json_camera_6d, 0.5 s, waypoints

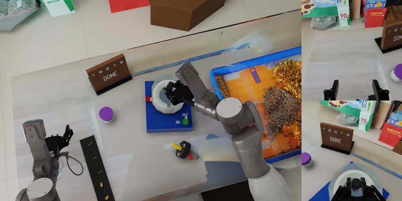R 60 -43 911, -60 -32 73, 68 -68 26, 20. L -299 96 874, -15 -54 83, 98 -16 7, 70. Camera 985, 0 -36 -93
{"right": {"position": [0.060, -0.043, 0.911], "rotation": [-0.420, -0.657, -0.627, 0.681, -0.684, 0.261], "gripper": 0.020}, "left": {"position": [-0.299, 0.096, 0.874], "rotation": [-0.098, -0.828, -0.552, 0.984, -0.164, 0.072], "gripper": 0.070}}

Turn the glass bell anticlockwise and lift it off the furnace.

{"right": {"position": [0.060, -0.042, 0.910], "rotation": [-0.467, -0.605, -0.645, 0.577, -0.761, 0.295], "gripper": 0.000}, "left": {"position": [-0.299, 0.096, 0.874], "rotation": [-0.098, -0.828, -0.552, 0.984, -0.164, 0.072], "gripper": 0.070}}
